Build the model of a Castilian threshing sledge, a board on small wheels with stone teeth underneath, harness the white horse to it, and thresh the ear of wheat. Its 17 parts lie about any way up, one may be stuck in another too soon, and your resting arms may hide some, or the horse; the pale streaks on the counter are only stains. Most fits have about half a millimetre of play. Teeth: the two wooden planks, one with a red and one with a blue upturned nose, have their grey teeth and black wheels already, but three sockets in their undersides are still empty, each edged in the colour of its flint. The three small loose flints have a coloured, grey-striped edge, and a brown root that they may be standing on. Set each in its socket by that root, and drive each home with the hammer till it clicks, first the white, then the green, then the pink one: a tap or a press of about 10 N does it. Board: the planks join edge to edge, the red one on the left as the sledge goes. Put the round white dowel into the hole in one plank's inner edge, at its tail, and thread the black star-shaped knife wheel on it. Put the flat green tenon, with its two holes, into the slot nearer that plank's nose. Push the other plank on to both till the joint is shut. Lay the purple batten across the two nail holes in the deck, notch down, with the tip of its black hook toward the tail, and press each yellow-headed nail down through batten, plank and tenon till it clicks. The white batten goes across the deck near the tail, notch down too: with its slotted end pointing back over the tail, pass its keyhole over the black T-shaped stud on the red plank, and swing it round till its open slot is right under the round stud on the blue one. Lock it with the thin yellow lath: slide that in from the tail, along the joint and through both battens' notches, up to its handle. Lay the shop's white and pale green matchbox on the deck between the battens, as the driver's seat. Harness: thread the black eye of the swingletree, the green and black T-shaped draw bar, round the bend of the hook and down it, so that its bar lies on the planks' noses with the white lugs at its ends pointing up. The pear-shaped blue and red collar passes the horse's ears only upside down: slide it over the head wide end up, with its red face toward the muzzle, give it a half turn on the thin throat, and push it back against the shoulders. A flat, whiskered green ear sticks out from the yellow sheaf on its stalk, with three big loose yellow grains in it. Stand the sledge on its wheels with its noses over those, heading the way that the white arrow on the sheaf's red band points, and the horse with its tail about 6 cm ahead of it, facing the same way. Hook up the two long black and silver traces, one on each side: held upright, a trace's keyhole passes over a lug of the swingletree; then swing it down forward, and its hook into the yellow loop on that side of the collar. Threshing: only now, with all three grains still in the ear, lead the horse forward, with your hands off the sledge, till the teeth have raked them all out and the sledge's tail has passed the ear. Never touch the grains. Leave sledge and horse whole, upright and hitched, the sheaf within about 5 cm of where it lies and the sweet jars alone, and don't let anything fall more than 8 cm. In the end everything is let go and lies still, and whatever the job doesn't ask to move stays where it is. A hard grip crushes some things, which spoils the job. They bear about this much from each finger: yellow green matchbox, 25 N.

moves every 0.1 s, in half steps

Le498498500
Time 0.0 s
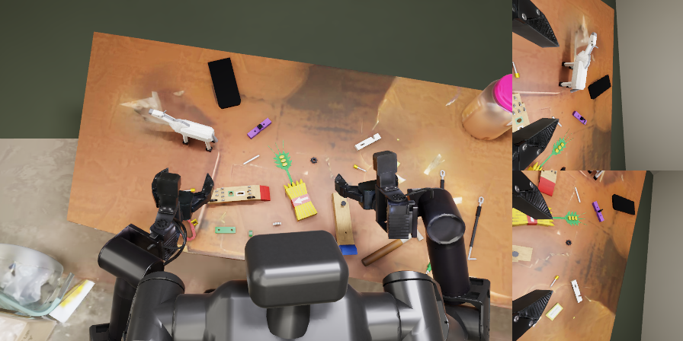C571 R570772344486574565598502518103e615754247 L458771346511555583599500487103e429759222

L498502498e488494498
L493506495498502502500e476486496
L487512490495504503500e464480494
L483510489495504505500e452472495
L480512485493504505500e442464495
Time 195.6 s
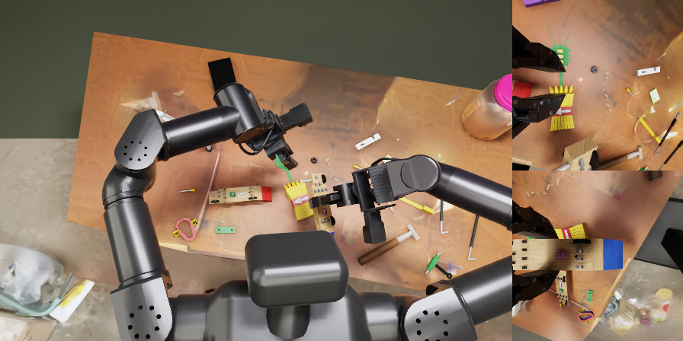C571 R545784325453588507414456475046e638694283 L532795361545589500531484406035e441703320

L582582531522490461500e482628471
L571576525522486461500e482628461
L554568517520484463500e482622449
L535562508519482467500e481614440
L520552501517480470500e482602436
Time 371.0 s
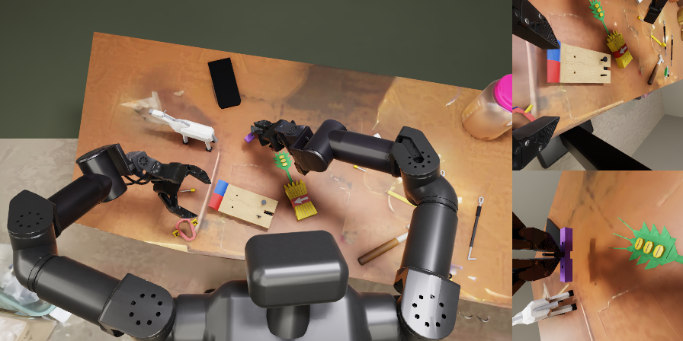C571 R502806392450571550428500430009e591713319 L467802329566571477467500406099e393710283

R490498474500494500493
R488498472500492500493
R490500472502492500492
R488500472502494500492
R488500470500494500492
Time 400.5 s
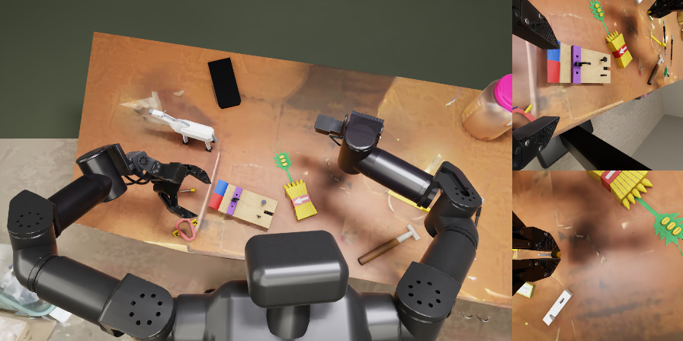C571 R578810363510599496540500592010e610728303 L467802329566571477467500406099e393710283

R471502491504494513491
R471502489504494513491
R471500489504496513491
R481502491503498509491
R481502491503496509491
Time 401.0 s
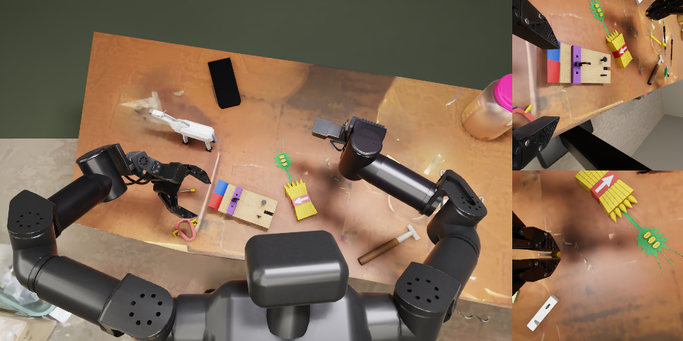C571 R572810362502600500537500593010e612731299 L467802329566571477467500406099e393710283

R475502490502494510491
R471500489502494512491
R471500489504496513491
R473500492504496513491e504526474
R483502491501496508491e501520482
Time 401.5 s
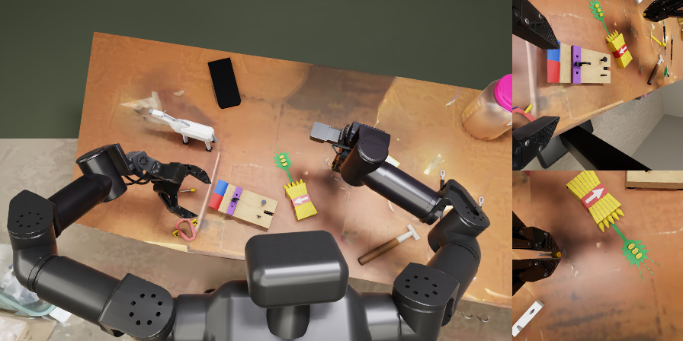C571 R565809360491600503532499595010e614735294 L467802329566571477467500406099e393710283

R479504491501496508491
R471502491502496512491
R467500489504496515491
R469502489504494513491
R471502489502494512491
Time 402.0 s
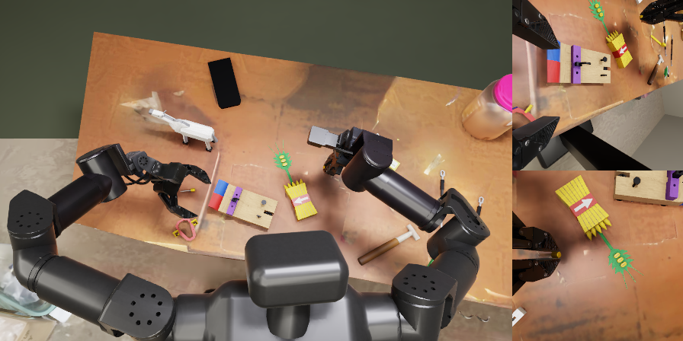C571 R558809358481598506528500596010e615738290 L467802329566571477467500406099e393710283

R483502491501498508491
R483500493501498508491
R475500492502494510491
R473500492504494513491
R473500490502496514491
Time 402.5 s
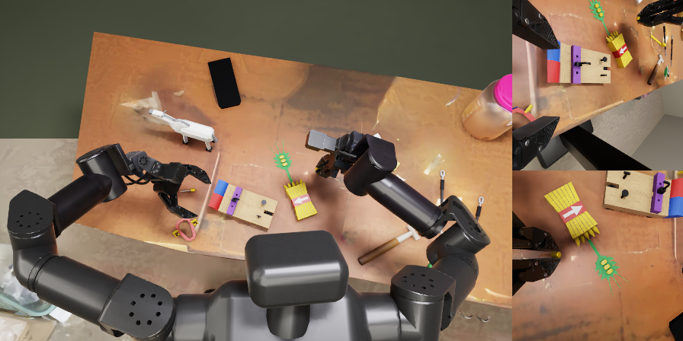C571 R552809357471596507524500597010e615741287 L467802329566571477467500406099e393710283

R473500490502496512491
R483502493501496508491
R481502491501496508491
R475500492502496510491
R469500489502494514491
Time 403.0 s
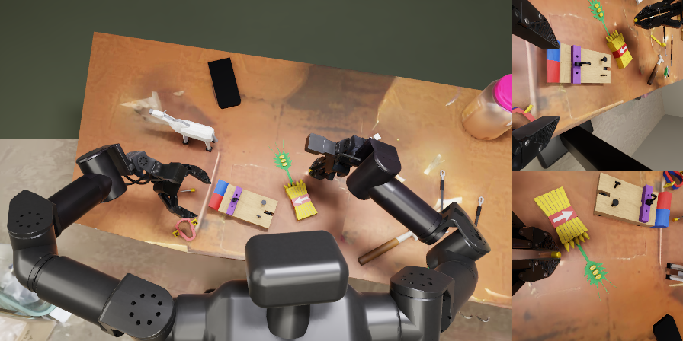C571 R547809355464593508521499598010e616743283 L467802329566571477467500406099e393710283

R467500489502494514491
R471500491502496512491
R479500493501498508491
R479500493500496510491
R471498491500494512491
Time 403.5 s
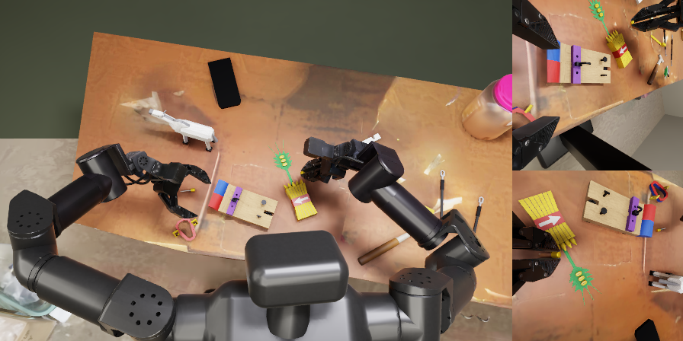C571 R540808353454588508516500599010e615745280 L467802329566571477467500406099e393710283

R471500491500496512491
R469500491502496514491
R469502491502496514491
R483502493501498508491
R481500493499496508491
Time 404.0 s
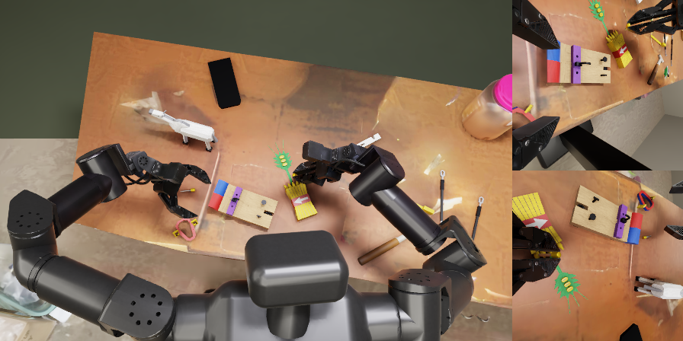C571 R534808352445583507512500599010e614748277 L467802329566571477467500406099e393710283

R473498494500494512491
R469500491500496514491
R471502491500496514491
R471502491500494514491
R483502493501498508491
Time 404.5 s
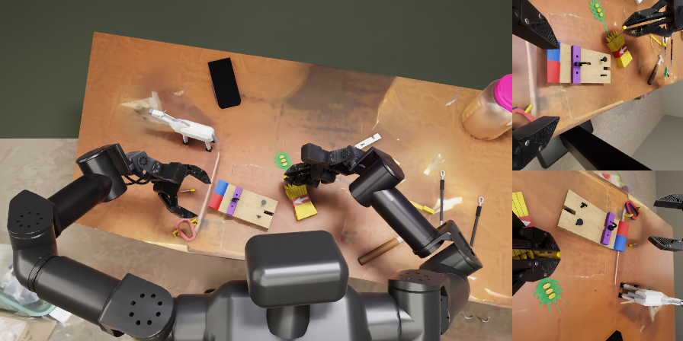C571 R527807350436577505507500600010e613750276 L467802329566571477467500406099e393710283

R481500493501498508491
R473498492500496512491
R469500491500496514491
R471500491500496514491
R471500491500494514491
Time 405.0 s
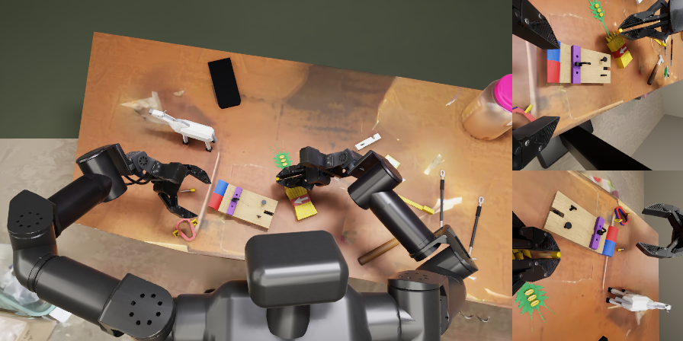C571 R521807348429570503504499600010e611752274 L467802329566571477467500406099e393710283

R483500495499496508491
R481500495499498508491
R473498494500496512491
R469500491498496514491
R471500491498496514491
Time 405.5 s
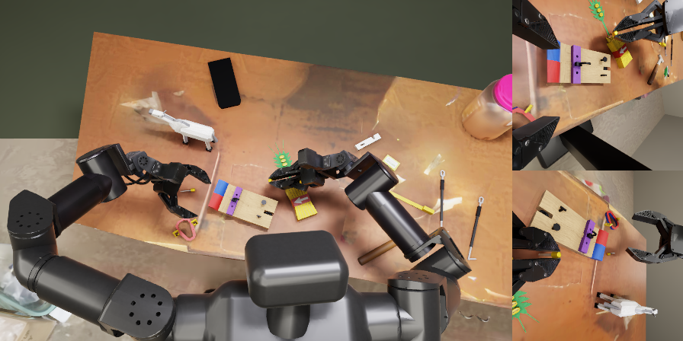C571 R514806347422562500500500600010e608754274 L467802329566571477467500406099e393710283

R469498491500494514491
R481500493499496508491
R481500493498498510491
R473498492498496512491
R471502491498496514491
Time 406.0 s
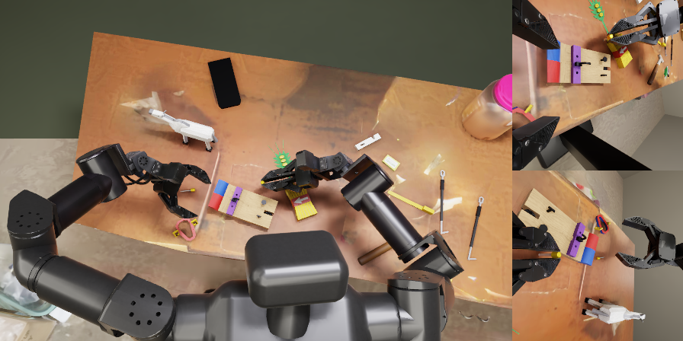C571 R509806345417555497496500600010e605756274 L467802329566571477467500406099e393710283

R469498491498494514491
R471500491498494514491
R480498497501498508491
R480498497499498508491
R475496494498496512491
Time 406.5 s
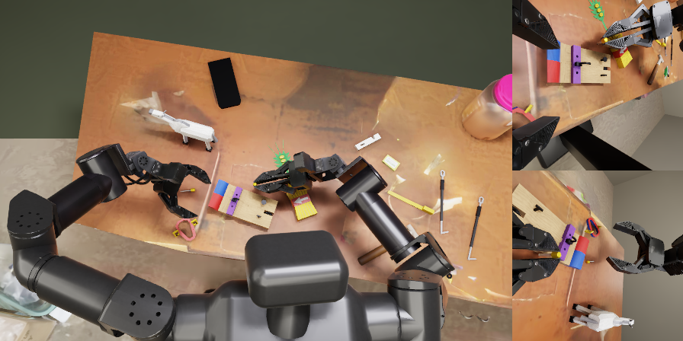C571 R502806344412546493492500600010e600758275 L467802329566571477467500406099e393710283

R473498494498496512491
R475498494498496512491
R477496494498496510491
R478498497498496510491
R482496497499498508491
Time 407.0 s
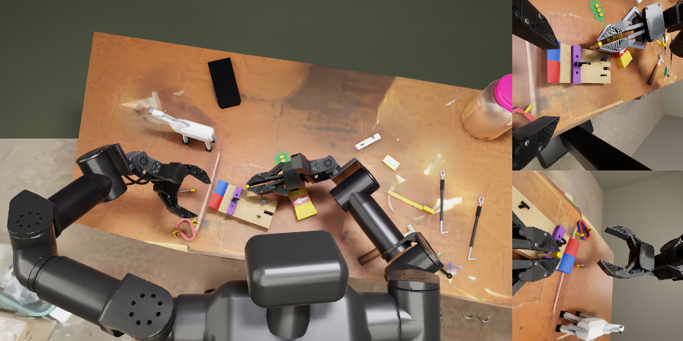C571 R497805342408538489488500599010e595759276 L467802329566571477467500406099e393710283

R484498498499498506491
R486498498499498506491
R486498498499498508491
R486496498499498506491
R486498498499498506491
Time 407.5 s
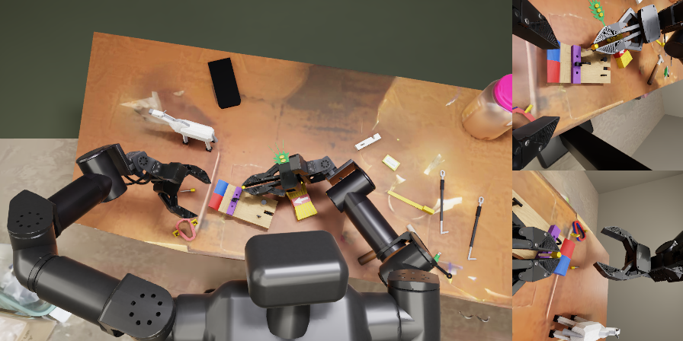C571 R494805341407534487487500599010e592760277 L467802329566571477467500406099e393710283

R488496498499498506491
R490498498e498496510
R490496498499498504491e500494512
R494500499
R494502499499498504491
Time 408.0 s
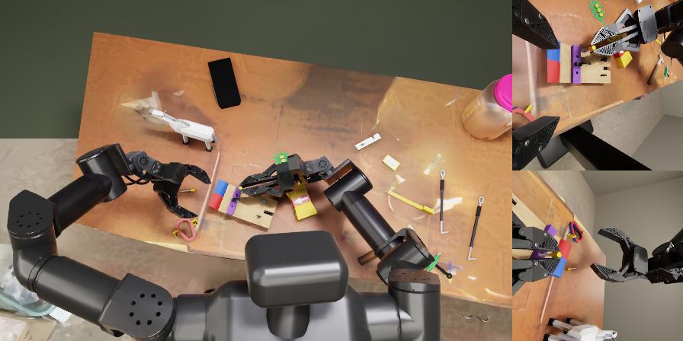C571 R492805341406531486485500599010e591759279 L467802329566571477467500406099e393710283

R490498498
R490498498499500504491
R492496501499500504491
R492496501499498506491
R490496498
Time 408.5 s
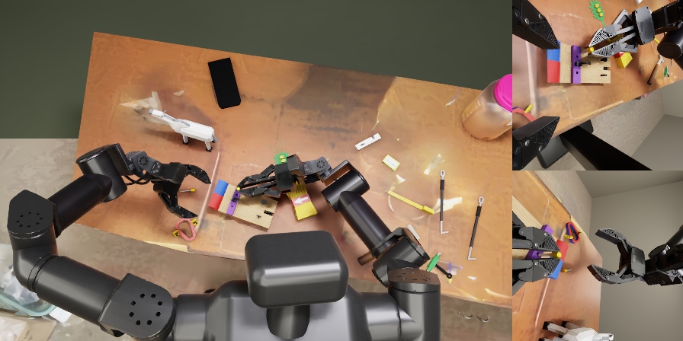C571 R490805340405527484483500599010e588760280 L467802329566571477467500406099e393710283

R490498500e498494512
R492498501499500504491e502494512
hold
hold
hold
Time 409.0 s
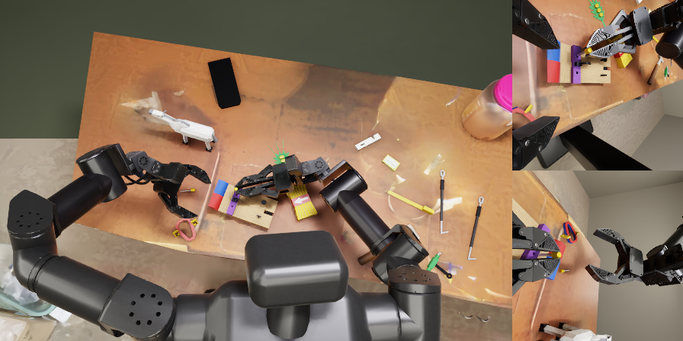C571 R488805340405525483483500599010e588759282 L467802329566571477467500406099e393710283

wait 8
R500502498
R501506496
R501506496
R501508496
R499508494
R497508493
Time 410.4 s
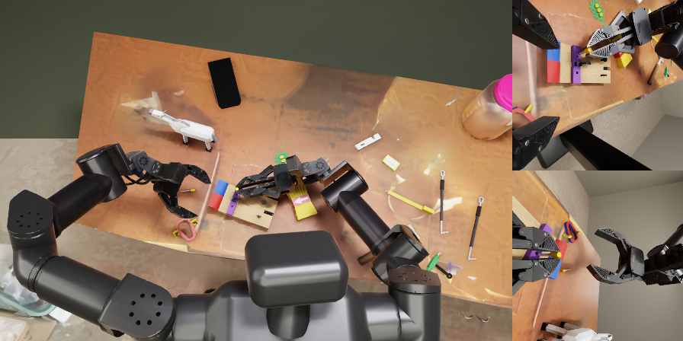C571 R489806340405525484483500599010e588759282 L467802329566571477467500406099e393710283

R497506493e501496508
R497504495e502494510
R500506498
R500504500
R500504498
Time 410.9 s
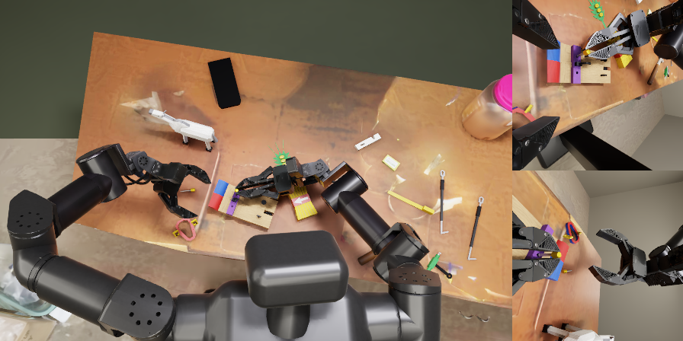C571 R489807339405525484483500599010e588758283 L467802329566571477467500406099e393710283

hold
R496502497
R496502497
R496502497
R496502499e498494512
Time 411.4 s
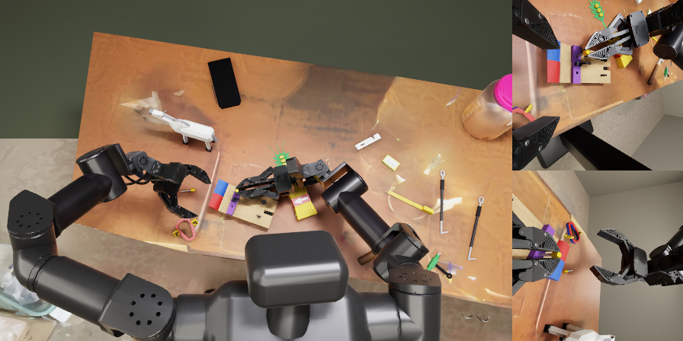C571 R489807339405525484484500599010e588758283 L467802329566571477467500406099e393710283

R496502499e498494512
R500506498
R502506498
R500506498
R500506498
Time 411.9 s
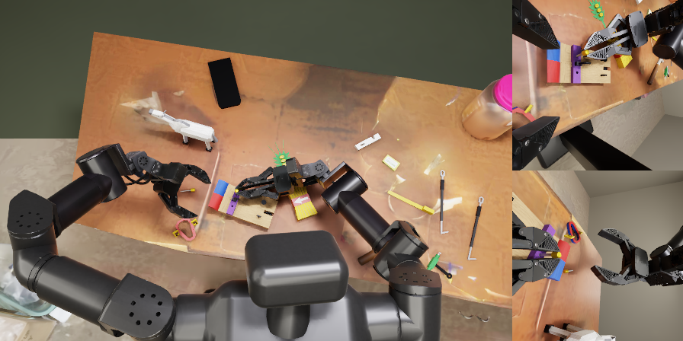C571 R489808339405525484484500599010e588758284 L467802329566571477467500406099e393710283

R498506500
R496504499
R496504499
R498506498
R498504498e498494512
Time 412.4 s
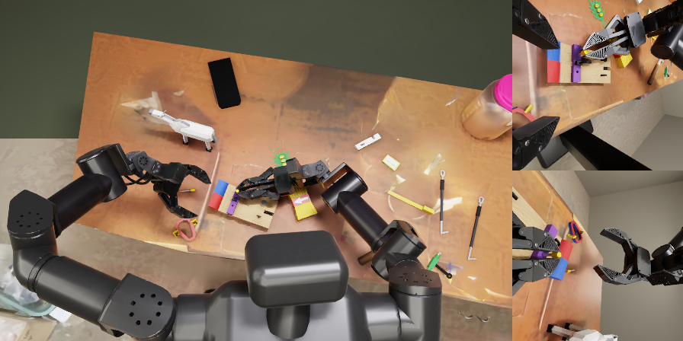C571 R489810340404525484484500599010e587758284 L467802329566571477467500406099e393710283

R496504497e496494514
R500510498
R500510500
R496506497
R496506497
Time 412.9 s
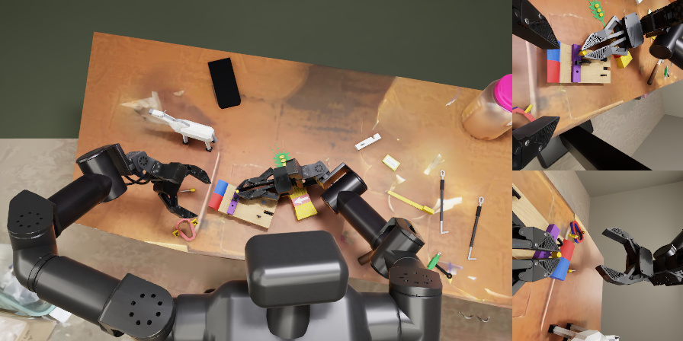C571 R489811340405525484484500599010e586757286 L467802329566571477467500406099e393710283

R498508498
R498506498
R498504498
R496502497
hold
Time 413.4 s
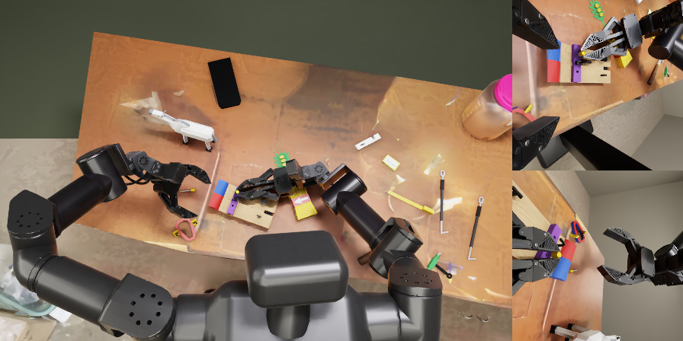C571 R489812340404525484484500599010e585757286 L467802329566571477467500406099e393710283

hold
hold
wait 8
R500500500498498500514
R500500500498498500510
R500500502500500500507
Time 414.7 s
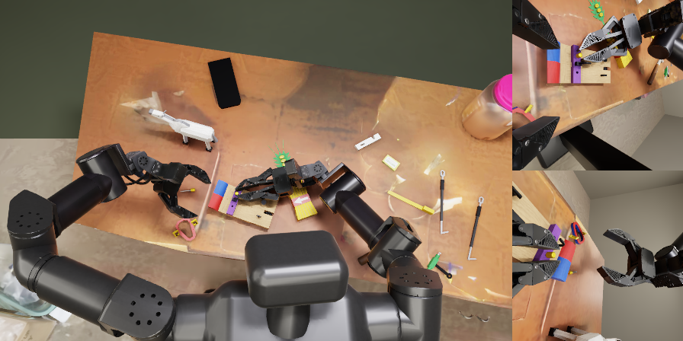C571 R488812339405525483482501598017e584757286 L467802329566571477467500406099e393710283

hold
hold
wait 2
R502486502
R502472502
R502458500
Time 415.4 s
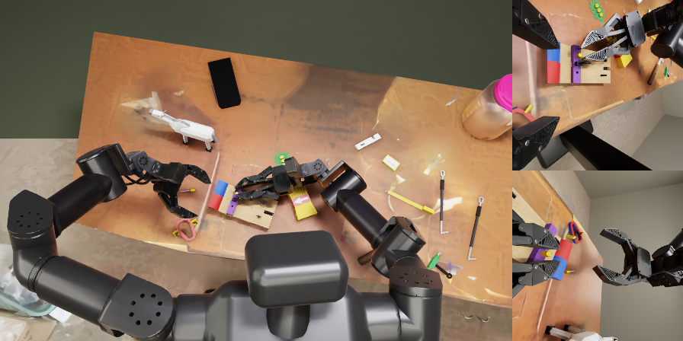C571 R488809340405526483482501598018e588757286 L467802329566571477467500406099e393710283

R502452498
R502448498
R504446501
R502468500
R502488500
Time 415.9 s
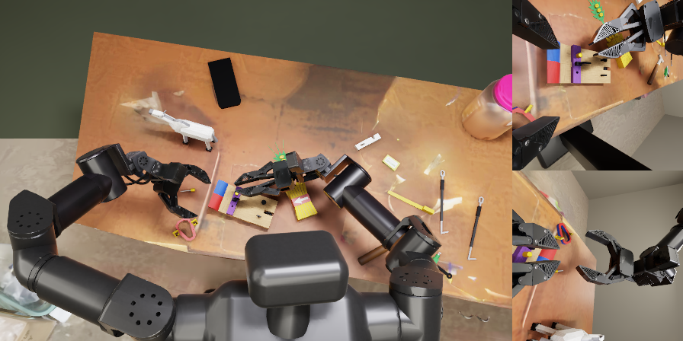C571 R488799340405525483482500598018e595755285 L467802329566571477467500406099e393710283

hold
hold
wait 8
R536486502e526496488
R613454499498502502500e581482462
R671428492e621464440
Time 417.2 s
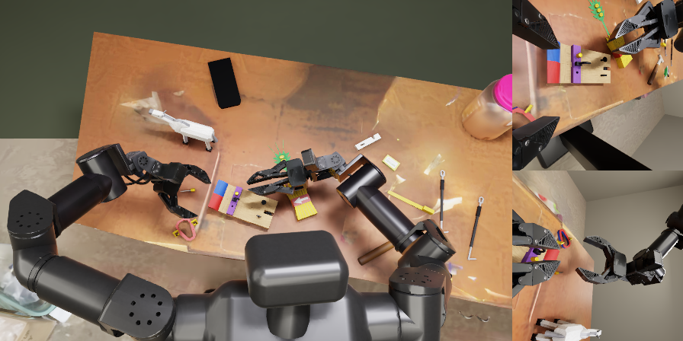C571 R497794339404524482482501598018e602754282 L467802329566571477467500406099e393710283

R646438486503500496500e601462447
R567470488e546480475
R511492494
R498500498
R498500500
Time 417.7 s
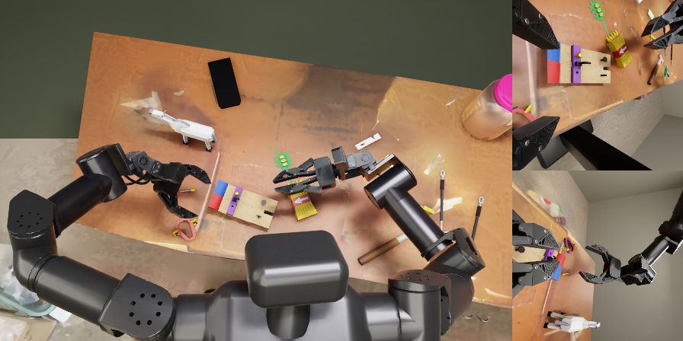C571 R516786337405525483482501598018e615749275 L467802329566571477467500406099e393710283

hold
L493506507504496513500
L486510514508490526500
L485504518510488528500
L485502518510488528500
L485504518510488530500
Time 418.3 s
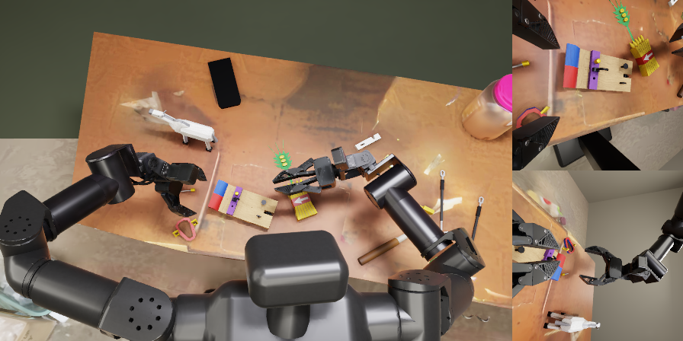C571 R516786337405525483482501598018e615749275 L463806333552584486475499403099e391706280

L487502518510490530500
L487502516508490528500
L489504517506490527500
L489506517506490529500
L491506517505490531500
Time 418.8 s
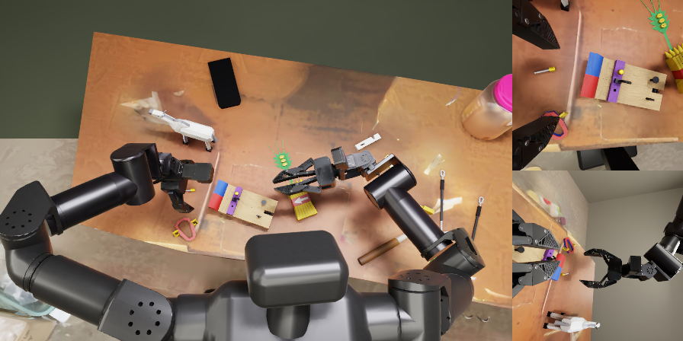C571 R516786337405525482482501598018e615749275 L457808338524597497489500401099e393703285

L491506517503490531500
L493506517504492529500
L493508517504492529500
L494508515501490531500
L501504508501496516500
